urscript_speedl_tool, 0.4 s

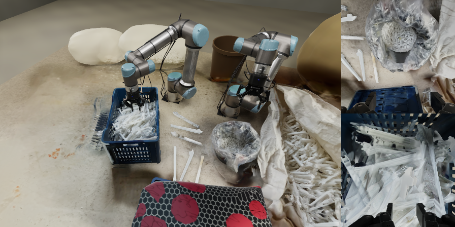R -224 849 847, 1 100 1, 100 -1 7, 42. L 398 659 673, -16 88 -44, 93 -1 -36, 87. Camera 1066, 0 72 69, 100 0 0

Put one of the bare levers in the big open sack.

speedl(in_tool([0.000, 0.000, -0.054, 0.00, 0.00, 0.00]), a=5) # right
rq_move(134) # right
speedl(in_tool([0.000, 0.000, 0.000, 0.00, 0.00, 0.00]), a=5) # left
rq_move(1) # left
